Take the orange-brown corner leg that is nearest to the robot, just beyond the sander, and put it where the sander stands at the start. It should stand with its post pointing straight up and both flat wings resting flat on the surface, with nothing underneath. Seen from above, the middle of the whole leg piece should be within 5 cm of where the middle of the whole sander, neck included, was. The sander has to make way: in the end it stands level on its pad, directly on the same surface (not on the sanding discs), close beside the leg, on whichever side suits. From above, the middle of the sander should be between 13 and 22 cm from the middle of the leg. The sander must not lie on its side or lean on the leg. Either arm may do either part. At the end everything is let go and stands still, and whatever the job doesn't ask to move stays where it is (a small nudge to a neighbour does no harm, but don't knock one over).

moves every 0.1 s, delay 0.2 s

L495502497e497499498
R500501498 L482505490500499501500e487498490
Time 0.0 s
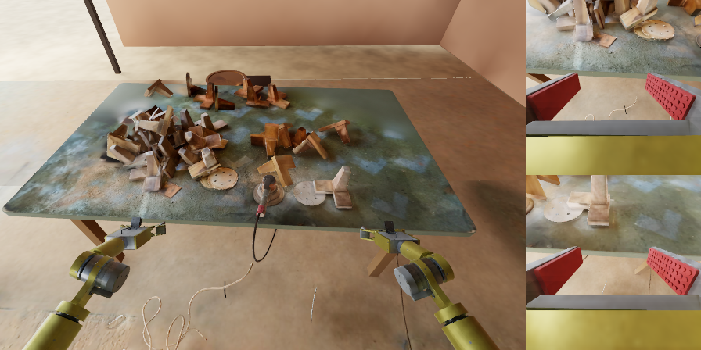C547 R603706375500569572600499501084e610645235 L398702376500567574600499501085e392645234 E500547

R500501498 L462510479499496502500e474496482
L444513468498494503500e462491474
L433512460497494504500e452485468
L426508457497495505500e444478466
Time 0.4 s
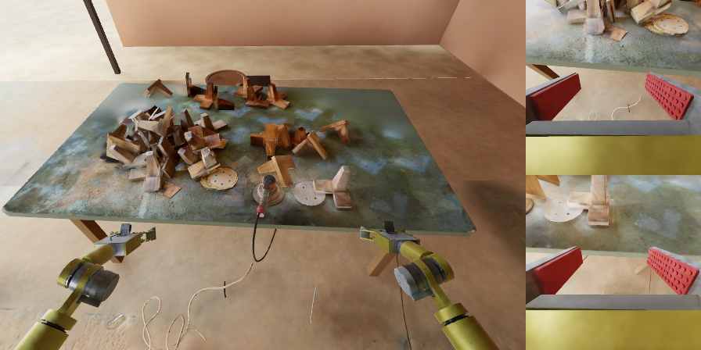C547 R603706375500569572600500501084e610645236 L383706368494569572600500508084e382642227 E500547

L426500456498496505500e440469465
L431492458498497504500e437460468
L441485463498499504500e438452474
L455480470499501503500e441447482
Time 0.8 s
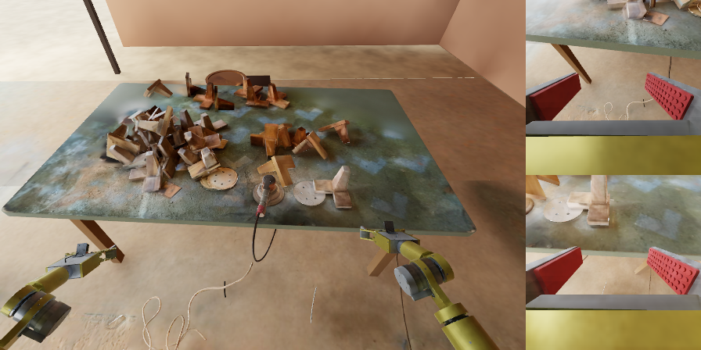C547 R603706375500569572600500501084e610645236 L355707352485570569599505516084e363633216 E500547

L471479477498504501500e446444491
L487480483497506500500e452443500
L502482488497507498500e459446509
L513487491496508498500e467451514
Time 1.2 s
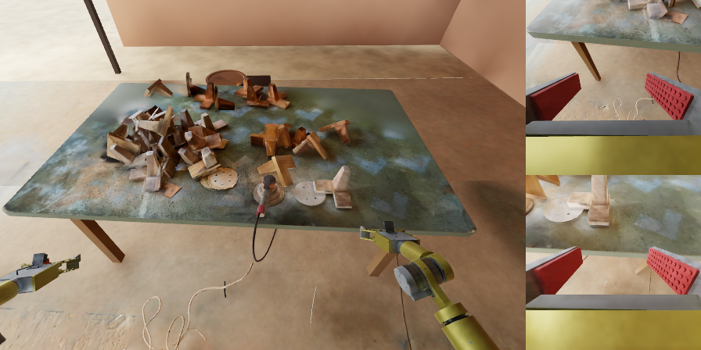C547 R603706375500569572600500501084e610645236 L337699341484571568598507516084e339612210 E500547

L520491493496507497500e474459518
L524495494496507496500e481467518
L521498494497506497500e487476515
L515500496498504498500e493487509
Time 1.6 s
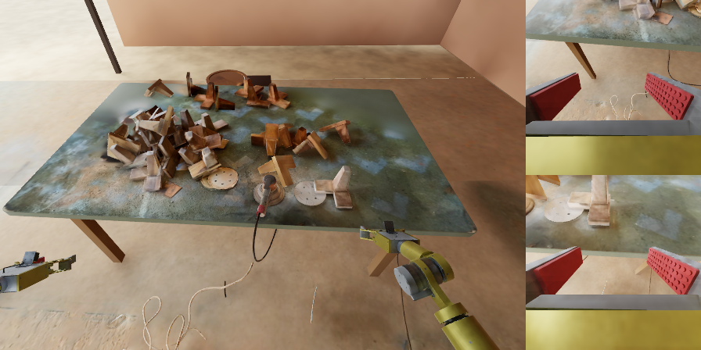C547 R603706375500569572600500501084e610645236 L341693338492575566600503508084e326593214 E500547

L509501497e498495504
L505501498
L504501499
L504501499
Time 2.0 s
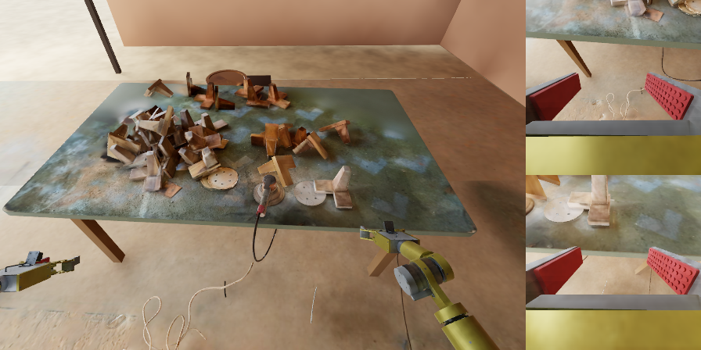C547 R603706375500569572600500501084e610645236 L344693337497576565600500505084e323588218 E500547

L505500499
L505500499
L503500499
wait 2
B503496496
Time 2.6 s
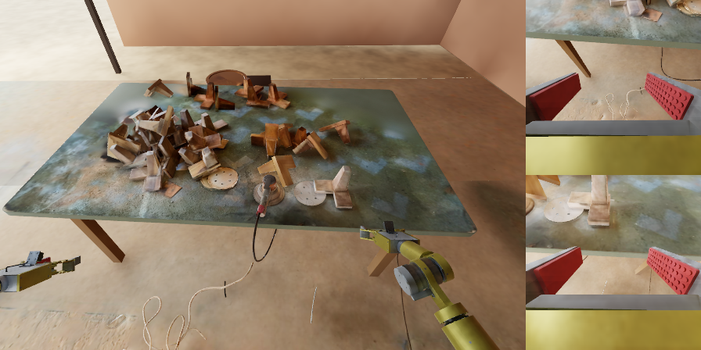C547 R603706375500569572600500501084e610645236 L345693337497576565600500504084e323588218 E500547

B505492491
B508488487
B510485485
B511484483
B511484482
B511484482
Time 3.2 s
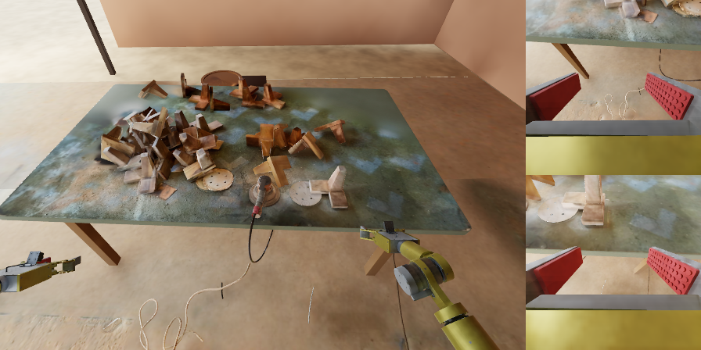C547 R606707375501569572600500499084e610645236 L347693340498576565600500503084e324588222 E500547

B511484482
B512484482
B512484482
B512484482
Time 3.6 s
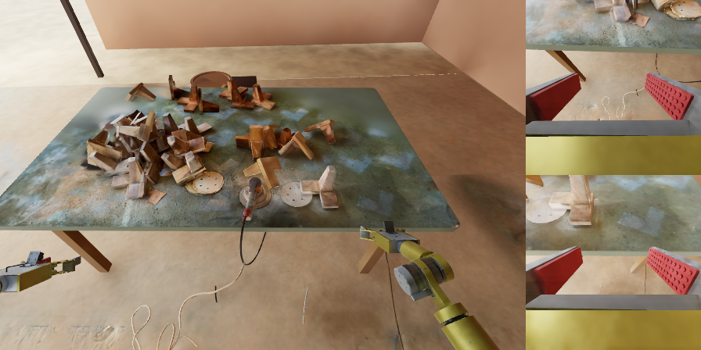C546 R603704376501569572600500500084e608643236 L345691340498576565600500503084e322586221 E500547

B511484482
B511484482
B511484482
B511484482
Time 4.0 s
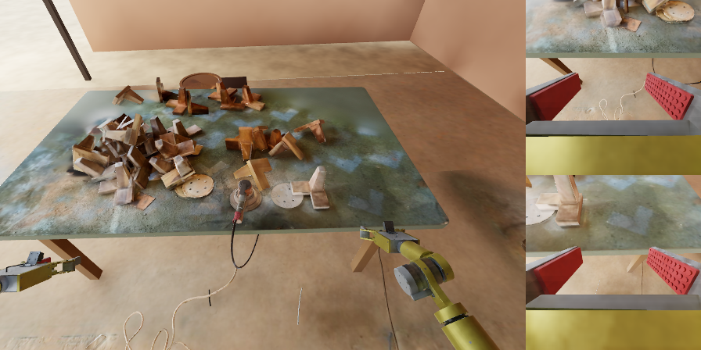C547 R598706373501569572600500500084e603645233 L339693337498576565600500503084e316588218 E500547

B511484482
B511484482
B511484482
B512484482
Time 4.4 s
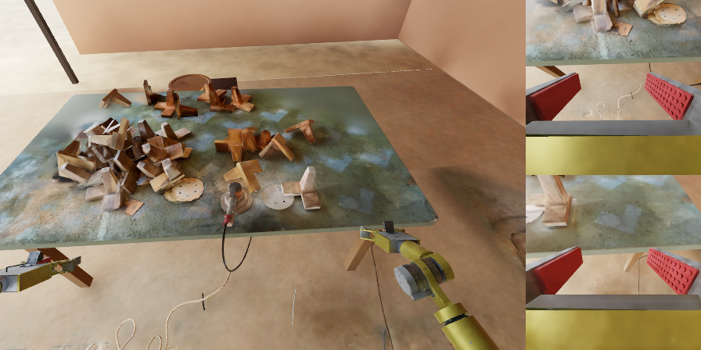C547 R603706375501569572600500499084e607644235 L344692340498576565600500503084e321587221 E500547

B512484482
B512484482
B511484482
B511485482
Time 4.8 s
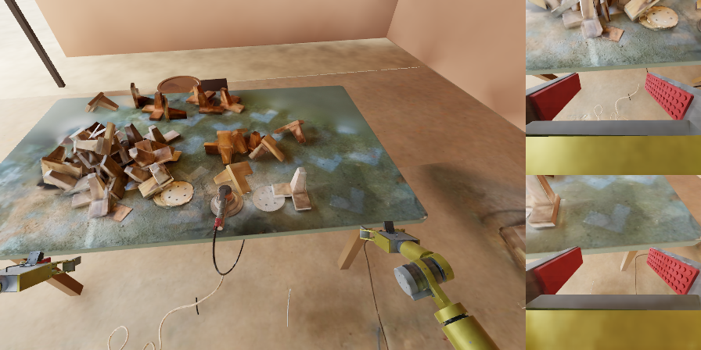C547 R605704377501569572600500500084e610643237 L347691341498576565600500503084e323586222 E500547

B511485482
B511485482
B511484482
B511484482
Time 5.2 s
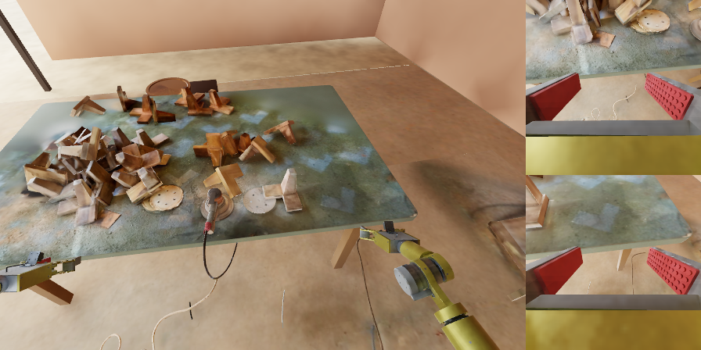C546 R603703378500569572600500501084e610642238 L345690339497576565600500504084e323585220 E500547

B511484482
B512484482
B512484482
B512484482
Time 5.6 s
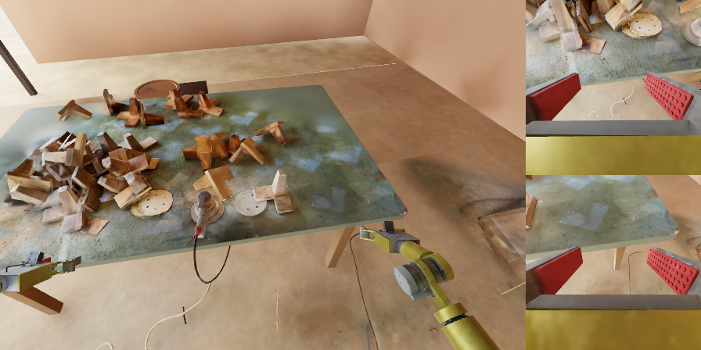C547 R602707371502569572600500498084e604646231 L342694340499576565600500501084e317589222 E500547

B511485482
B511485482
B511485482
B511485482
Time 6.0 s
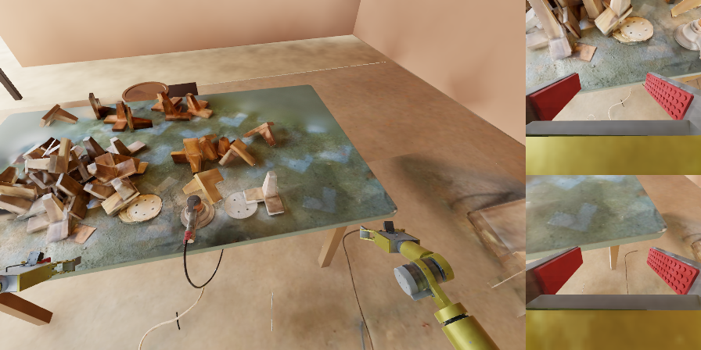C546 R606702371501569572600500499084e611641232 L347689336498576565600500503084e324584217 E500547

B511484482
B511484482
B511484482
B512484482
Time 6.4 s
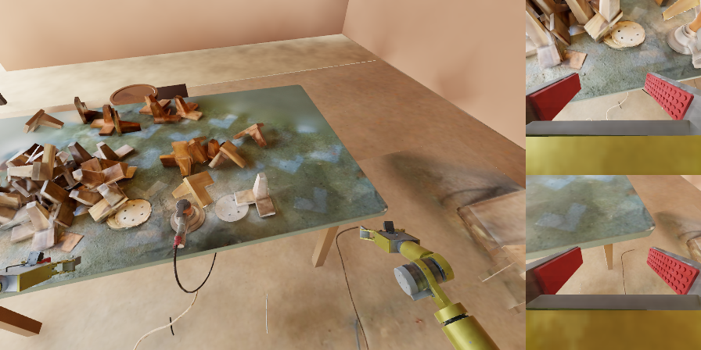C547 R604707375500569572600500500084e610645236 L346693338497576565600500504084e323588219 E500547

B512484482
B512485482
B511485482
B511485482
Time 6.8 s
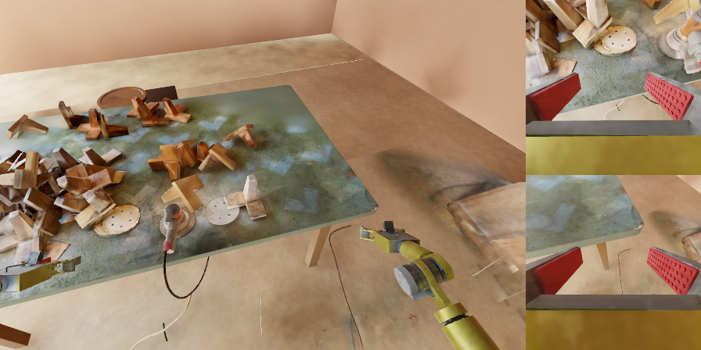C546 R604699379501569572600500500084e608637239 L345685343498576565600500503084e322580224 E500547

B511485482
B511484482
B511484482
B511484482
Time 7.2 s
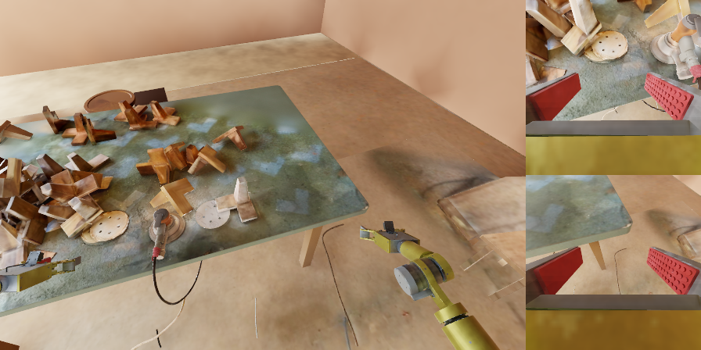C547 R603706372501569572600500499084e607645232 L344693337498576565600500503084e320588218 E500547

B511484482
B512485482
B512485482
B512485482
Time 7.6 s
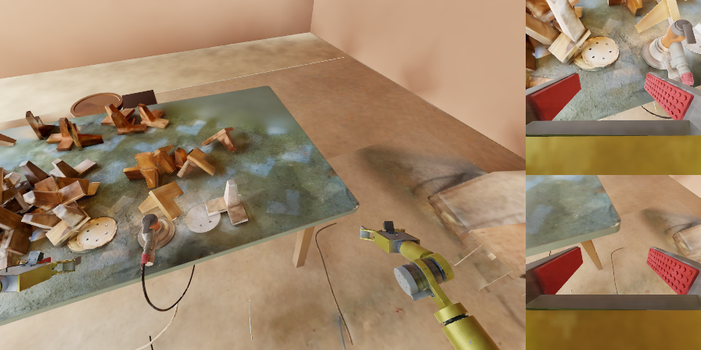C547 R602704373502569572600500498084e605643233 L343691341499576565600500502084e318586222 E500547

B511485482
B511484482
B511484482
B511484482
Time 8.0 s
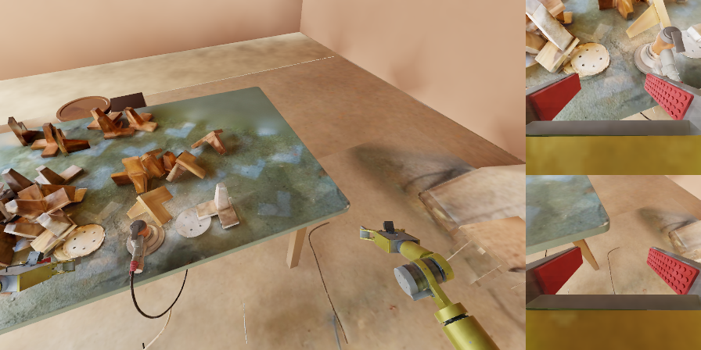C546 R603702376500569572600500500084e608641236 L345689339498576565600500504084e322584221 E500547

B511485482
B511485482
B511485482
B512485482
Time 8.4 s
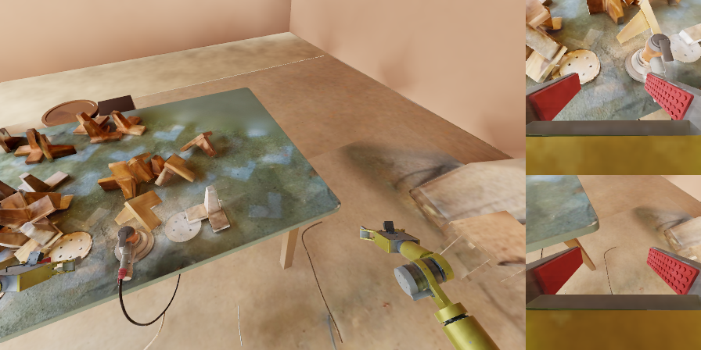C546 R603702379501569572600500500084e608640239 L345688344498576565600500503084e321583225 E500547

B512485482
B512485482
B511484482
B511484482
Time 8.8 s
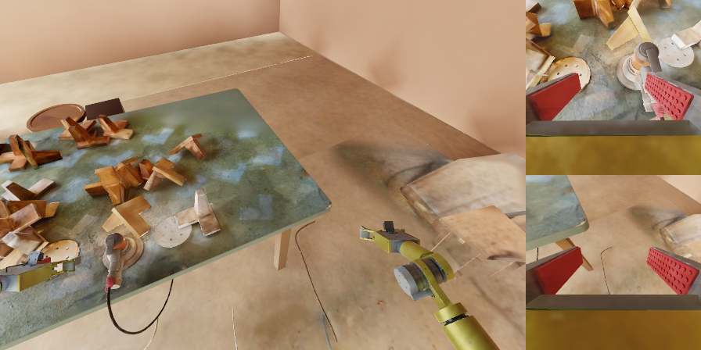C547 R606703377501569572600500499084e610642237 L347690342498576565600500503084e323585223 E500547

B511484482
B511485482
B511485482
B511485482
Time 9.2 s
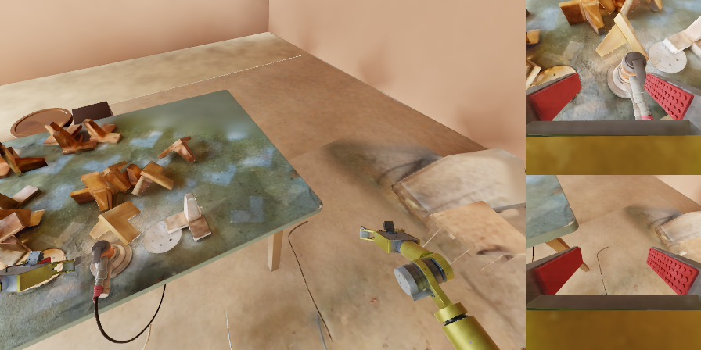C547 R602704373500569572600500500084e607642233 L343690337498576565600500503084e320585218 E500547

B509489487
B506493492
hold
hold
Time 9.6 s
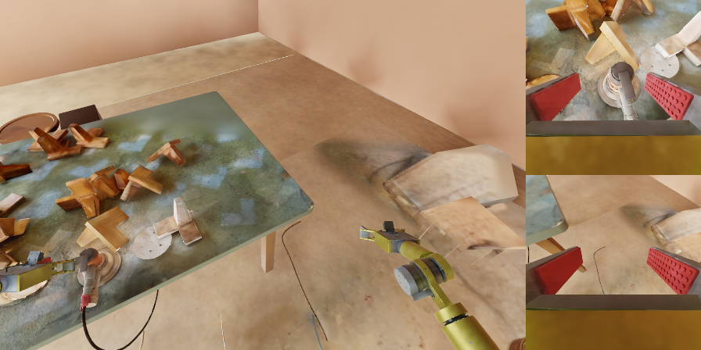C547 R607708373500569572600500500084e613647234 L349695337498576565600500504084e326590217 E500547

hold
hold
hold
L501506501
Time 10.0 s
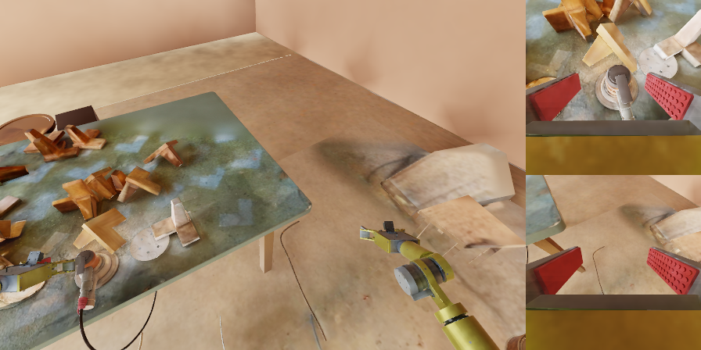C547 R607708374500569572600500500084e612647234 L348695336497576565600500504084e326591217 E500547

L503511502
L505513502500499500500
L504510502
L503510504
L503512505
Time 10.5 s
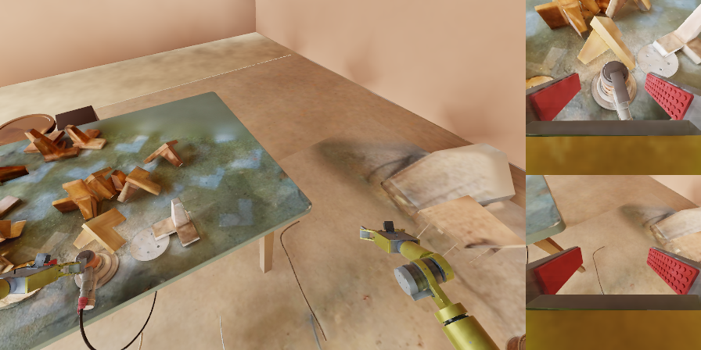C547 R607708374500569572600500500084e612647234 L351700336498577564600500503084e327594218 E500547

L503512505
L503510504500499500500
L502510505
L501511508
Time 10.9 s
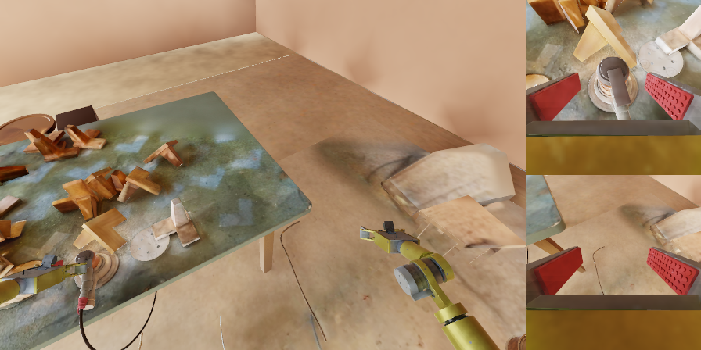C547 R607708374500569572600500500084e612647234 L352705338497577564600500504084e329599220 E500547

L501511509
L501509507
L500509508
L500509509
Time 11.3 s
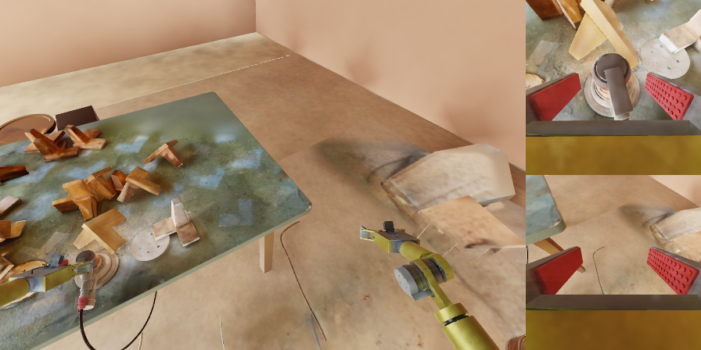C547 R607708374500569572600500500084e612647234 L352709341497577564600500505084e330604222 E500547

L500510510
L500509510
L500507507
L500504505
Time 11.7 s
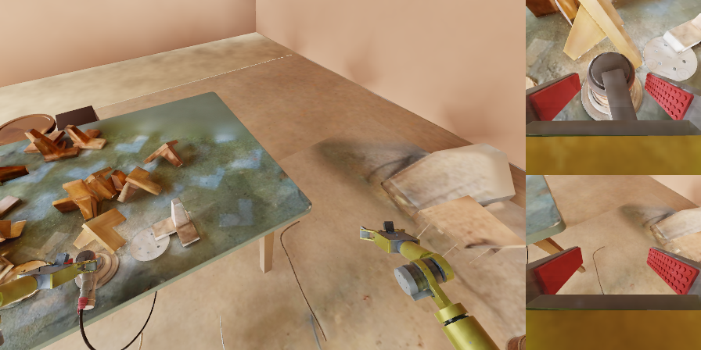C547 R607708374500569572600500500084e612647234 L352714344497577564600500505084e332607225 E500547

L500502502501499500460
L500500501501499500460
L500500500500500500460e497496504
L500500500500500500460e496494506
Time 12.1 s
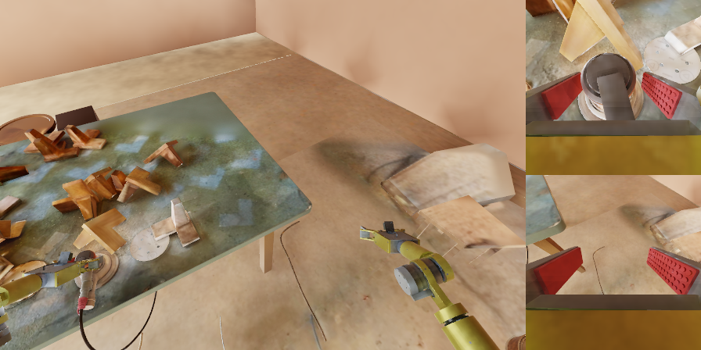C547 R607708374500569572600500500084e612647234 L351715346496576565600500506058e333610226 E500547

L500500500500500500500 B500500500
L500500500 B500500500
L502503499500500500514
L501500499
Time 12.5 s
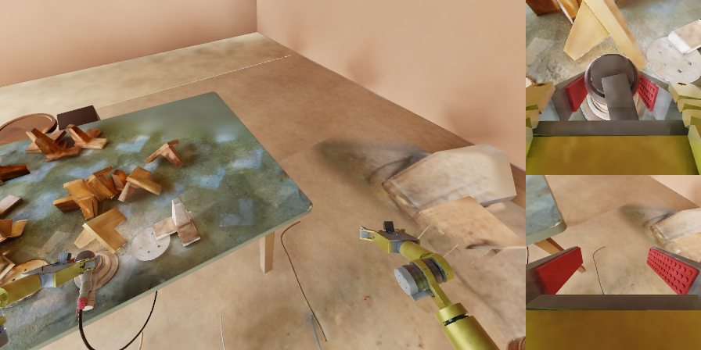C547 R607708374500569572600500500084e612647234 L351715345496576565600500507058e333609226 E500547

L505504500
L502501501500501499494
L500499500500500500488
L500500499500500500489
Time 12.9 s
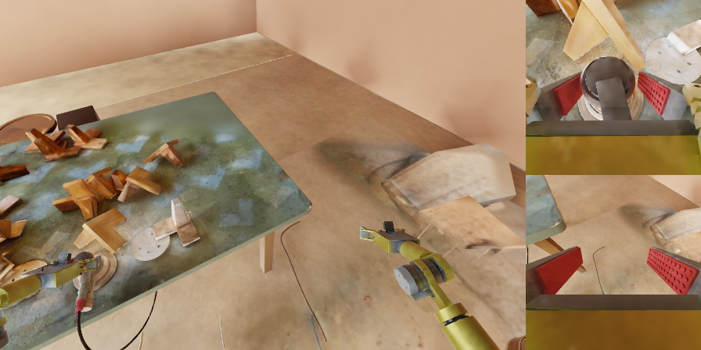C547 R607708374500569572600500500084e612647234 L352715345496576565600500506069e333609226 E500547

L501500500
hold
hold
hold
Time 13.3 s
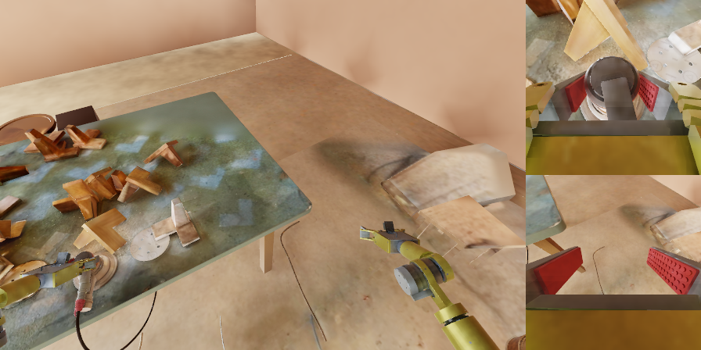C547 R607708374500569572600500500084e612647234 L351715346495576565600500506058e333609226 E500547

L501499500500500500460
L501499500500500500460
L501500500500500500460
hold
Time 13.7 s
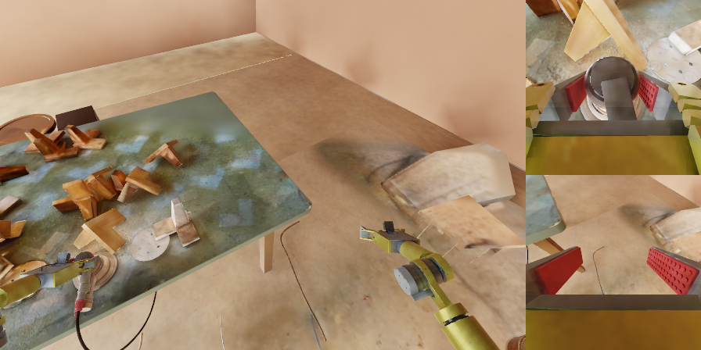C547 R607708374500569572600500500084e612647234 L351715345495576565600500507058e333609226 E500547

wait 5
L496494493
L491489487499501500490
L482479477498497500490
L476469471499492501490
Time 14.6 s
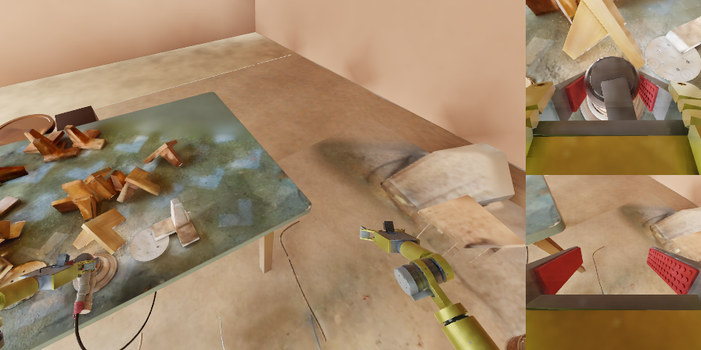C547 R607708374500569572600500500084e612647234 L350714343496576564600500506058e332606224 E500547

L476466468500491501490
L477466468500491500490
L486481481500495500490
L497496494
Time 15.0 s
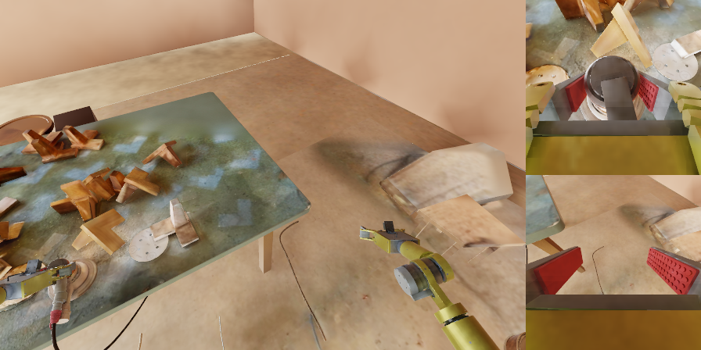C547 R607708374500569572600500500084e612647234 L341702331489577563599500517058e328596215 E500547

hold
hold
hold
hold
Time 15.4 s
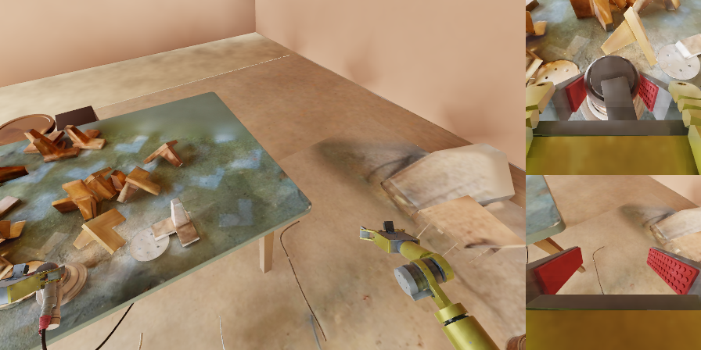C547 R607708374500569572600500500084e612647234 L339699328487577563598501519058e328592211 E500547

hold
hold
hold
hold
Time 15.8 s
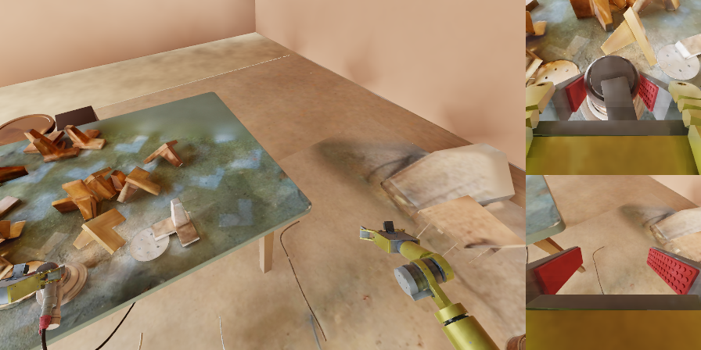C547 R607708374500569572600500500084e612647234 L339699328487577563598501519058e328592211 E500547

hold
hold
hold
hold
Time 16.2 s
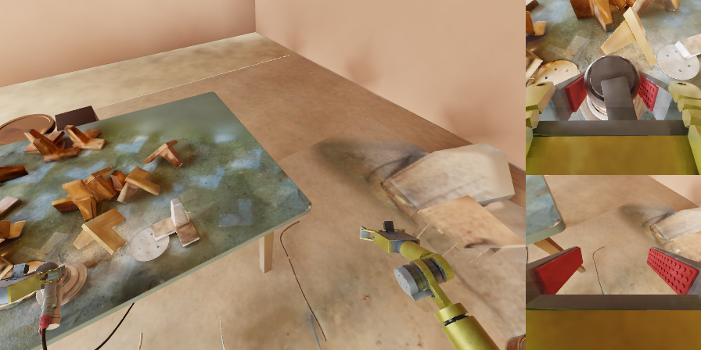C547 R607708374500569572600500500084e612647234 L339699328487577563598501519058e328592210 E500547

hold
L496500496
L493501492500498500490
L491502490
L492503489500498500490
L492503489
L492503490500498500490
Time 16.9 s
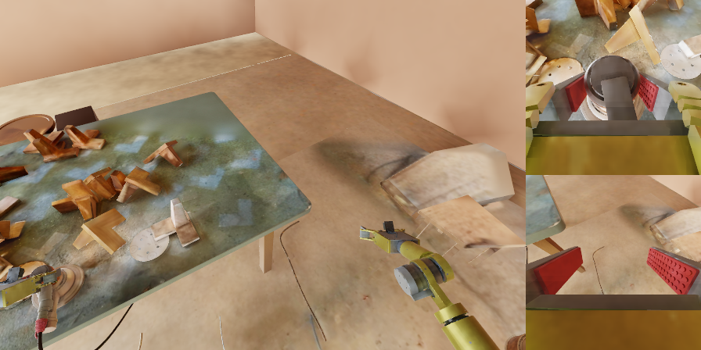C547 R607708374500569572600500500084e612647234 L336699325486577562598501522058e329592208 E500547

L491503490500498500490
L492504490500498500490
L492504490500498500490e501497494
L492504490500498500490e501496495
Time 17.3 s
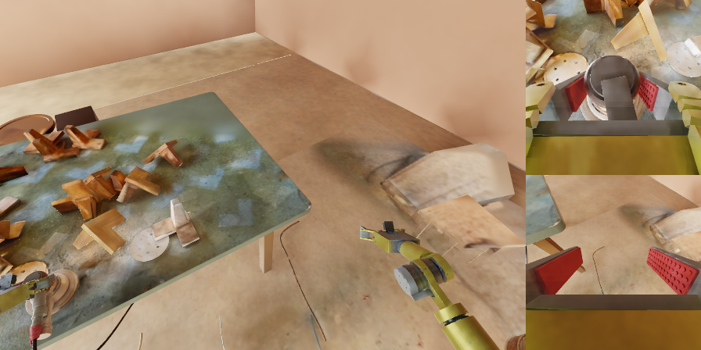C547 R607708374500569572600500500084e612647234 L333701321484577562597500524058e331592203 E500547

L492504489499498500490
L492504490
L492504490500498500490
L492504490
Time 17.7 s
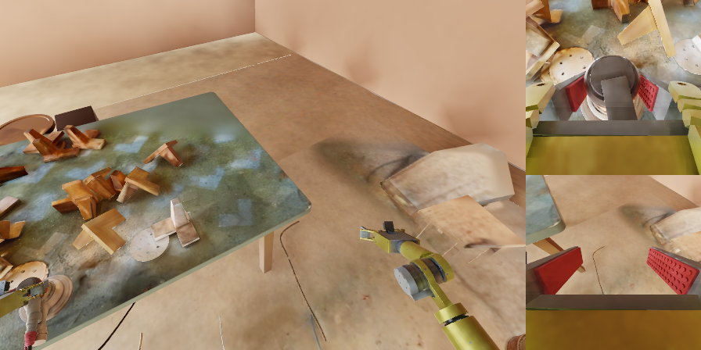C547 R607708374500569572600500500084e612647234 L329702317483577562596500527058e332592200 E500547

L493505491500498500490
L492506490
L492505491500498500490
L492506491500497500490
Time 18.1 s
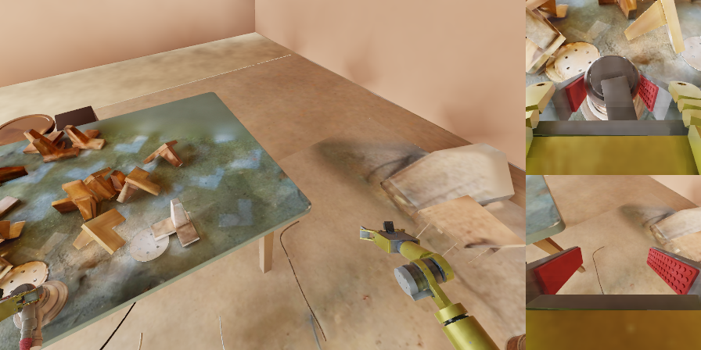C547 R607708374500569572600500500084e612647234 L326704313481577561596500529058e334593197 E500547

L493507492
L493507492500498500490
L494508492
L495509493500498500490
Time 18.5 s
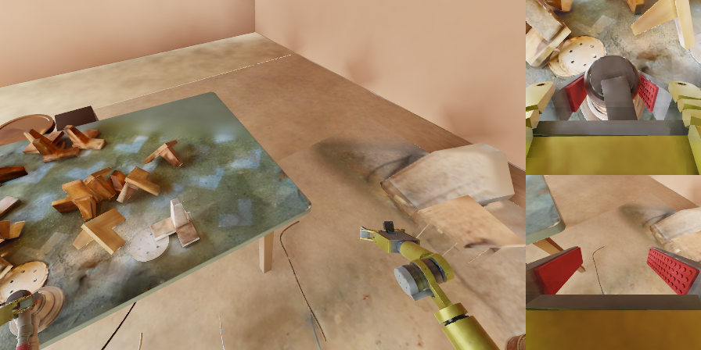C547 R607708374500569572600500500084e612647234 L323707309479577560595500532058e337595194 E500547

L496511495500497500490
L498512497
L499510499
L499508500
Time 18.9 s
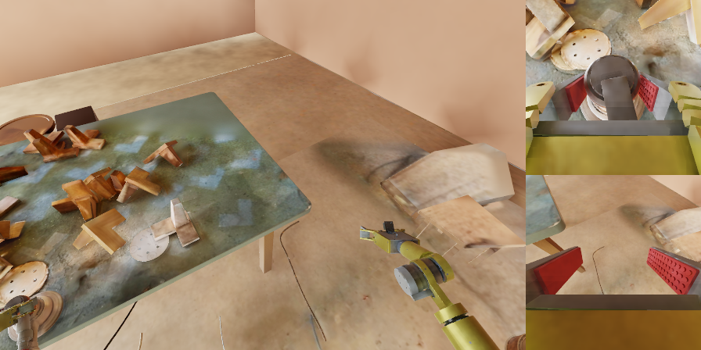C547 R607708374500569572600500500084e612647234 L321711307477577560594500535058e340599192 E500547

L500505501
L501504501
L500502501500500500526
L500500500500500500526e497498503
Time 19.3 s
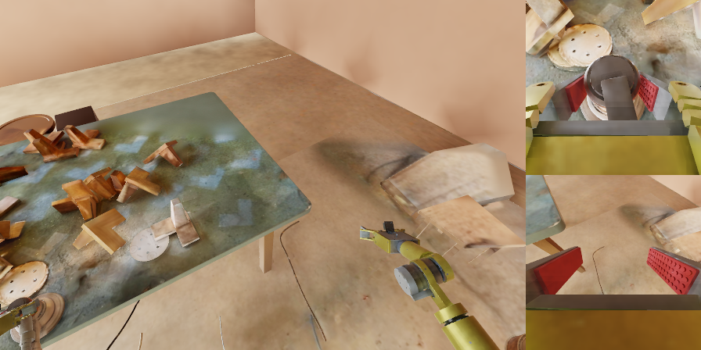C547 R607708374500569572600500500084e612647234 L321714307477577560593500536058e341601192 E500547

L500499500500500500524
L500500500500500500510
hold
hold
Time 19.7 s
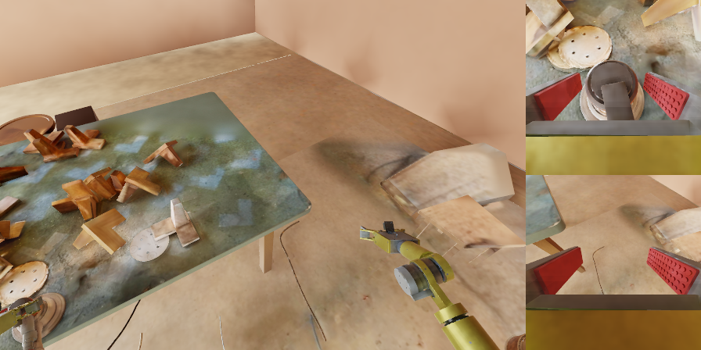C547 R607708374500569572600500500084e612647234 L321714308477576560593500536082e341601193 E500547

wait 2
L504486489
L508472478
L511464469507500503500
L512459466515500506500
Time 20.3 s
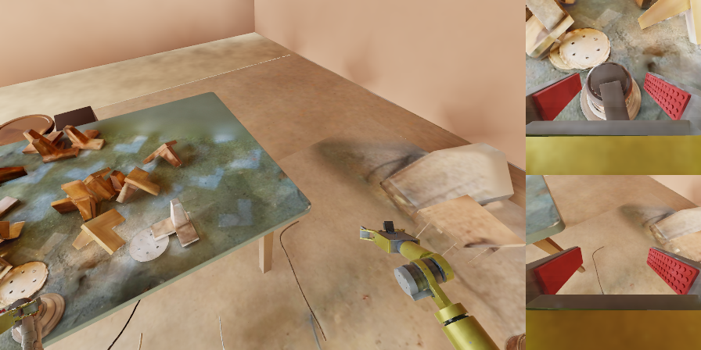C547 R607708373500569572600500500084e612647234 L323708305477576561594499535083e346600186 E500547

L508462495511505507500
L504467529505511508500
L507466546504517509500
L508466546504517510500
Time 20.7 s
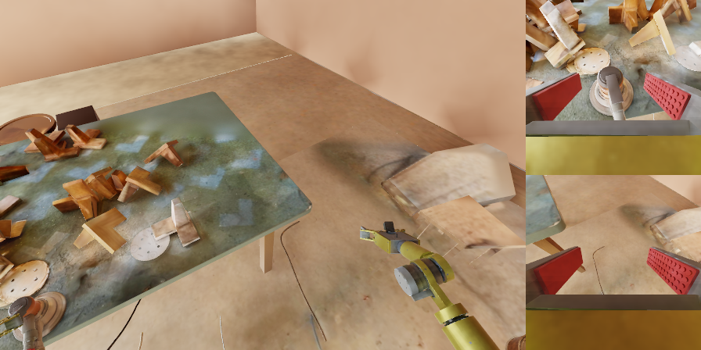C547 R607709373500569572600499500084e612647234 L327695300475565572595503530083e361600171 E500547

L504480527502509506500
L501494508
hold
hold
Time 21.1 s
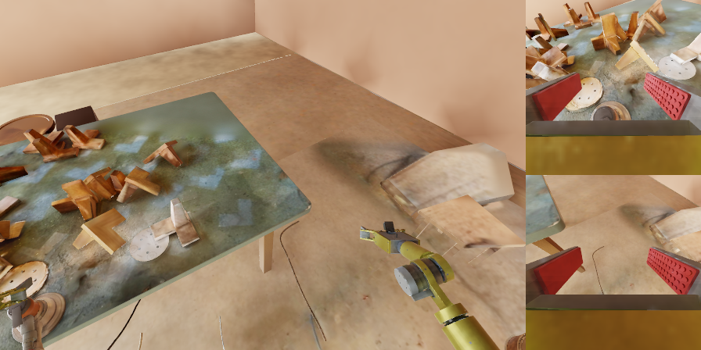C547 R607709373500569572600499500084e612647234 L330683315483559579599512512083e351597177 E500547

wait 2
L501502501e502503500
L502510504499503500500e501508504
L503519508499507501500e499513510
L504526512499509502500e498518516
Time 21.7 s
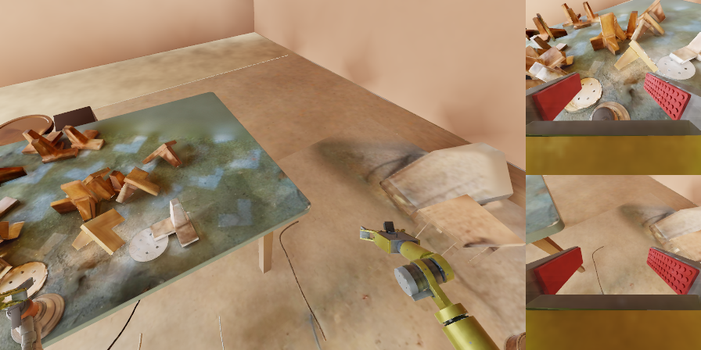C547 R607709373500569572600499500084e612647234 L330684315484560579599512511083e351599178 E500547

L505532516498511504500e496522521
L508534521498513504500e494524527
L509532526500515504500e494525532
L509529531502516504500e494525536
